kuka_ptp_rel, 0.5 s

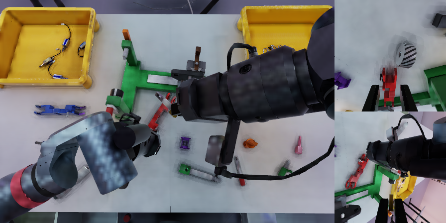R joints -60 -70 50 -135 100 -46 -23, 248 -17 262, 2 70 -71, -13 71 70, 6. L joints -26 32 -48 -123 12 86 -124, 234 72 58, 26 -15 -95, 50 87 1, 27. Camera 143 3 602, 29 0 -96, 1 -100 0

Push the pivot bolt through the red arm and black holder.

R: GRIP(0.0)
L: PTP_REL {A1 -0.93, A2 -0.69, A3 -0.33, A4 3.28, A5 0.52, A6 -1.67, A7 0.94}
L: GRIP(44.5)
